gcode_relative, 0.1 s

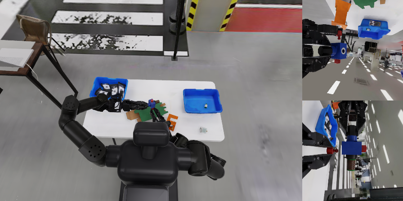R 412 -7 216, 88 47 2, 47 -88 -10, 17. L 406 46 287, 7 -100 -6, 15 -5 99, 25. Camera -150 -28 1323, 50 3 -86, 5 -100 -1

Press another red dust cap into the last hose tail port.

T1 G91 G1 X0.1 Y1.7 Z1.9 A0.0 B0.0 C0.0 S0.0
T2 G91 G1 X0.3 Y-0.1 Z0.7 A-0.4 B1.1 C0.3 S0.0
